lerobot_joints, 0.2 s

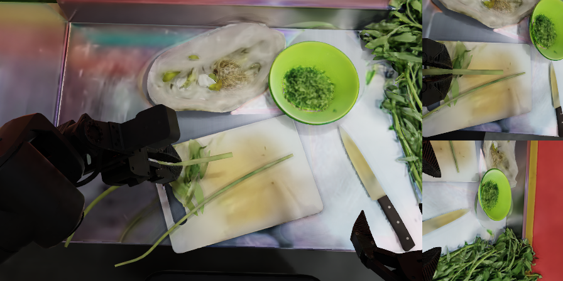R joints 58 -10 -2 -145 -7 25 2, 283 -219 141, 83 12 -54, 14 -99 0, 95. L joints -12 54 -33 -131 5 58 -52, 340 138 117, 11 -49 -86, -97 -24 2, 7. Camera 172 71 890, 27 1 -96, 3 -100 0
{"right_j1.pos": 57.6, "right_j2.pos": -9.8, "right_j3.pos": -2.1, "right_j4.pos": -144.5, "right_j5.pos": -6.7, "right_j6.pos": 24.5, "right_j7.pos": 1.7, "right_grip.pos": 100, "left_j1.pos": -11.5, "left_j2.pos": 53.7, "left_j3.pos": -32.7, "left_j4.pos": -131.0, "left_j5.pos": 5.2, "left_j6.pos": 58.4, "left_j7.pos": -51.6, "left_grip.pos": 8}

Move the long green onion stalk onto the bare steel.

{"right_j1.pos": 57.6, "right_j2.pos": -9.8, "right_j3.pos": -2.1, "right_j4.pos": -144.5, "right_j5.pos": -6.7, "right_j6.pos": 24.5, "right_j7.pos": 1.7, "right_grip.pos": 100, "left_j1.pos": -9.8, "left_j2.pos": 57.4, "left_j3.pos": -27.0, "left_j4.pos": -129.4, "left_j5.pos": 7.7, "left_j6.pos": 55.0, "left_j7.pos": -53.1, "left_grip.pos": 5}
